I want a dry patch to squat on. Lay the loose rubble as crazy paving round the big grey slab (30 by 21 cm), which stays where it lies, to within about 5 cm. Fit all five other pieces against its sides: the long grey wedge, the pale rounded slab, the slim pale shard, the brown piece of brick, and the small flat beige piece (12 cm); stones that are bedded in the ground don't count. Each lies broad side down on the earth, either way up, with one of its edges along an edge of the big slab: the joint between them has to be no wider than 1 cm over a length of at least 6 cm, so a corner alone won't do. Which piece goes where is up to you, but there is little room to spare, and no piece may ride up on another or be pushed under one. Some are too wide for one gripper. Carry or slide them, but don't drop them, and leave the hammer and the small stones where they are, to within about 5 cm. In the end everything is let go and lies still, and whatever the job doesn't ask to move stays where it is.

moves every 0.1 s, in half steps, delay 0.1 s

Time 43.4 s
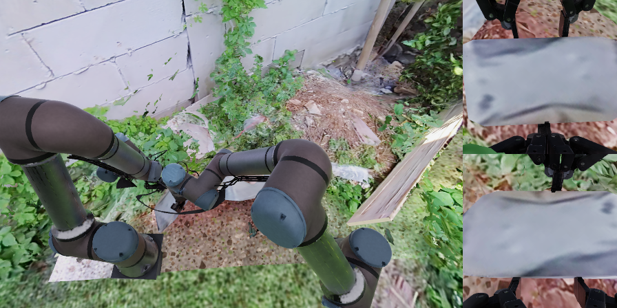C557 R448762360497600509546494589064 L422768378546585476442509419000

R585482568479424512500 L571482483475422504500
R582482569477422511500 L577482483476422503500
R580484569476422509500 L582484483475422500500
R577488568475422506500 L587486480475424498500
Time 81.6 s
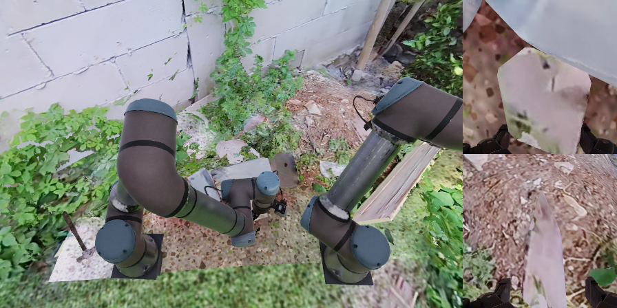C557 R669752455497596527590490543087 L523769345496600497577505564081

L498508499
L496506499
L496504499
L496504499
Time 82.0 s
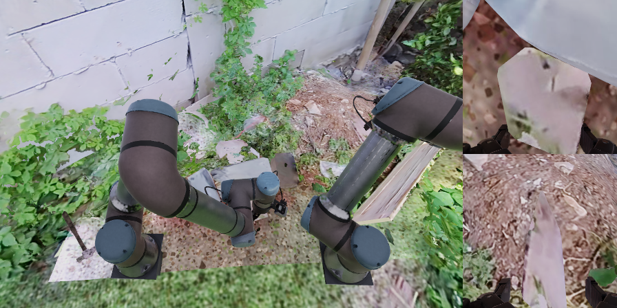C557 R669752455497596527590490543087 L523769345496600497577505564081

L498504499
L498504499
L498504499
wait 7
R499500497 L498498499500500500514
R497500497499498504500 L498496499500500500507
R497500497 L498496499500500500507
L498496499500500500507
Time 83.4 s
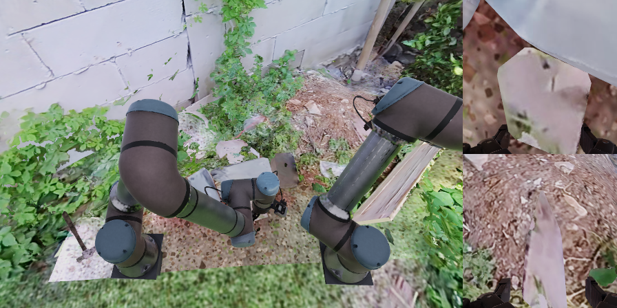C557 R669752455497596527590491543087 L523769345496600497577505564081

L498496499500500500506
L498496499
L504484493
L511474487
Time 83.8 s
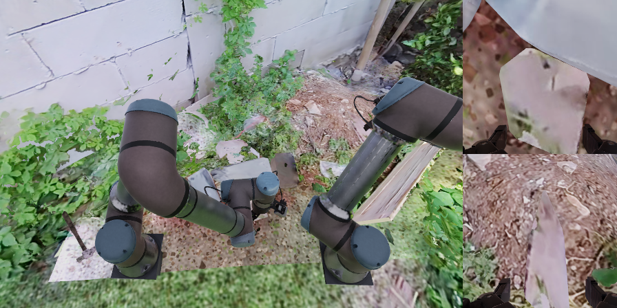C557 R668752454495596527589492544087 L523769344496600497577505564087

L513450481500502500500
L513428479500506500500
L478404482501530498500
L444386486501554498500
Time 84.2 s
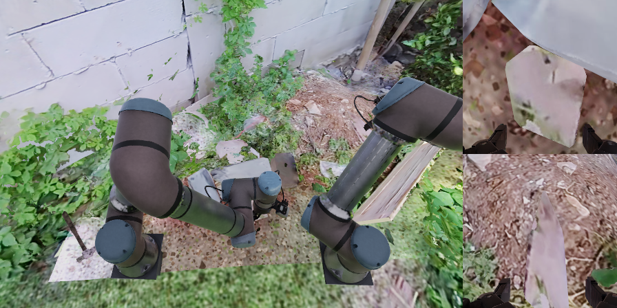C557 R668752454495596527589492544087 L524764343496600497577505563087

L390386489501590496500
L346394489501620496500
L312414490502646494500
L291432490502660494500
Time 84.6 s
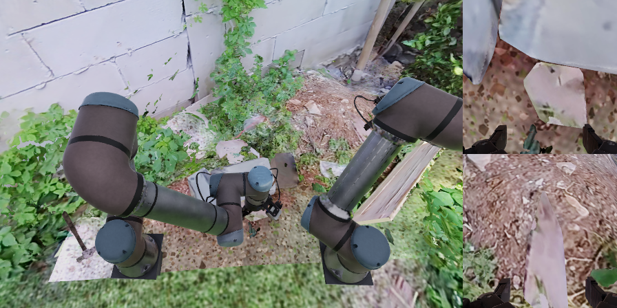C557 R669752454495596527589492544087 L513750341497600499594503535087

L293454490500660494500
L301470491500654494500
L340484493499624496500
L375494495499598497500
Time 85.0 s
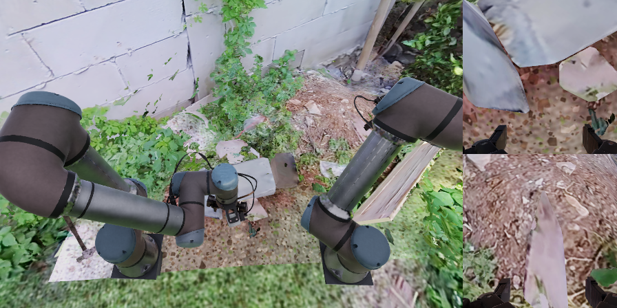C557 R669752454495596527589492544087 L489743340499600500595501470087

L419498496499564497500
L452500499500538500500
L473502499500520500500
L487502500500508500500
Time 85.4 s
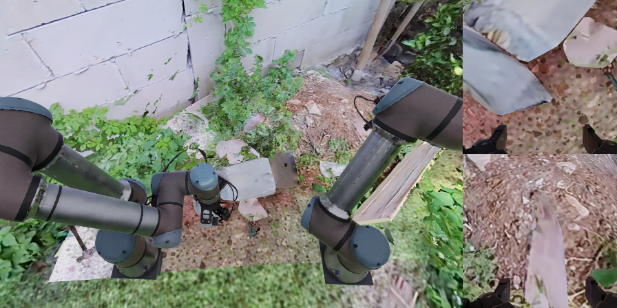C557 R668752454495596527589492544087 L478742339500600500582500442087

L494502500
hold
hold
hold
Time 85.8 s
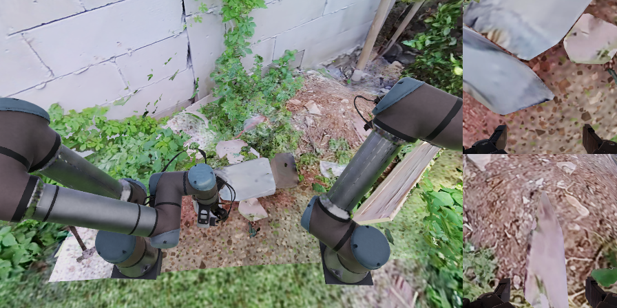C557 R668752454495596527589492544087 L476742339500600500580500440087

hold
R501518504
R499536510
R498570520
R496598530
R496606532
R496606530
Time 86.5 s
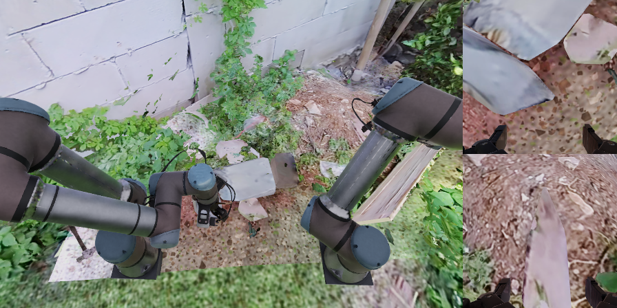C557 R668759456495596527589492544087 L476742339501600500580500440087

R496586524
R498568518
R500548513
R499534510
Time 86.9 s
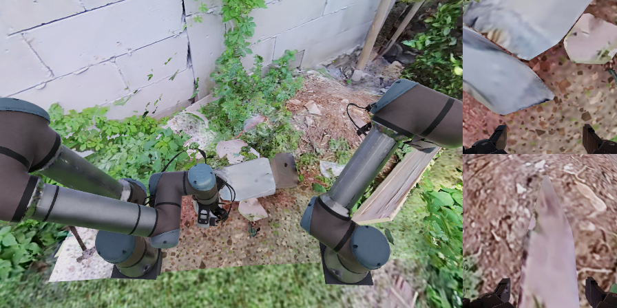C557 R668770459495596527589492544087 L476742339500600500580500440087

R500524506
R501518504
R501512503
R501508503
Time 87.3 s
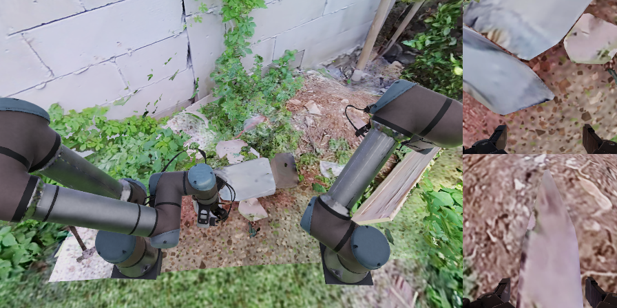C557 R667773460495596527589492544087 L476742339500600500580500440087

R501506503500500500460
R501504503500500500460
R502502501500500500460
hold
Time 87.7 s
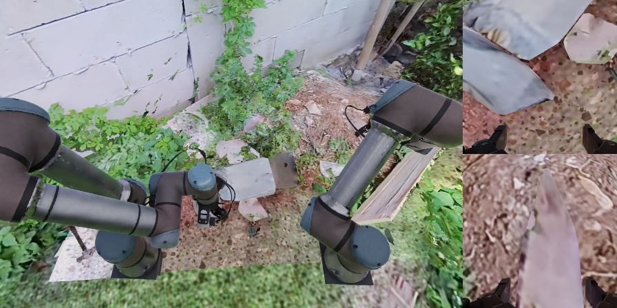C557 R667773461495596527589492544082 L476742339500600500580500440087

R501492498500500500470
R499480496500500500474
R501454492500500500474
R503426491500500500474
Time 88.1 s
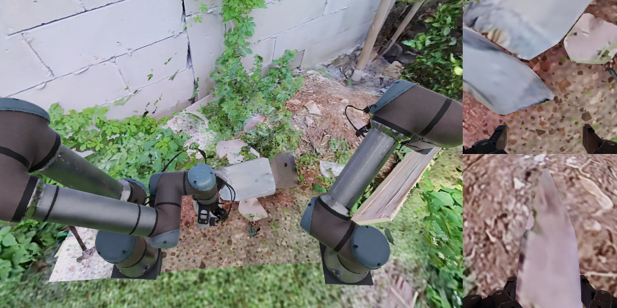C557 R667773460495596527589492544073 L476742339500600500580500440087

R503424491
R503428491
R503448492
R503466497
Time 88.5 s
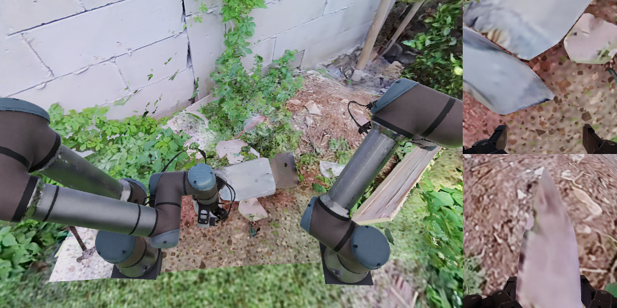C557 R667765459495596527589492544073 L476742339500600500580500440087

R503480497
R503490499
R502494501
R502496501
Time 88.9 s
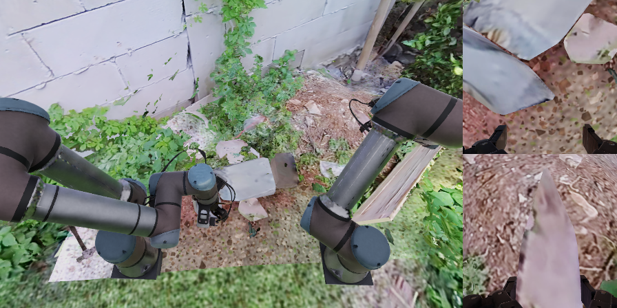C557 R668762459495596526589493544073 L476742339500600500580500440087

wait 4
R492498491
R484496484500496500490
R458496461498490499490
R435494441497484501490
R402490413495476503490
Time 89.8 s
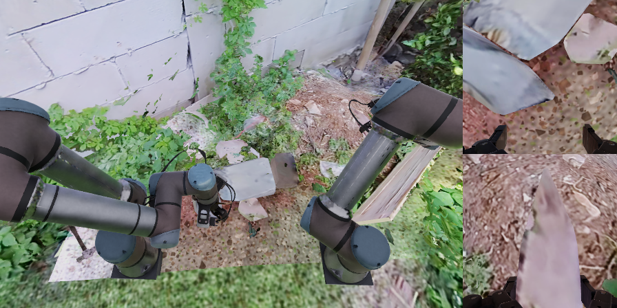C557 R666761457495596526589493546073 L476742339500600500580500440087

R376486391493468502490
R359482373492464504490
R345478362491460503490
R341476357491460503490
